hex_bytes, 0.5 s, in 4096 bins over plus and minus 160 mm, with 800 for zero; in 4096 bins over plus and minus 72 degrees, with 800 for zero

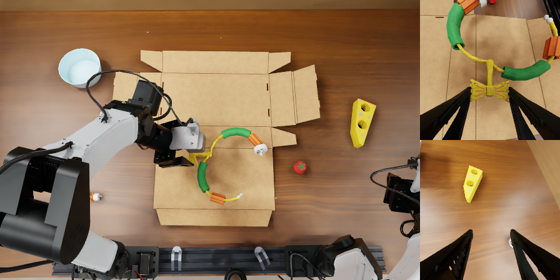R 456 673 119, 24 72 65, 97 -19 -14, 62. L -51 724 197, 60 79 -9, -7 -7 -100, 61. Camera 788, 0 95 30, 100 0 0

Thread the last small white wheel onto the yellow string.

64DA048897EC8A689655C800800800800800800766
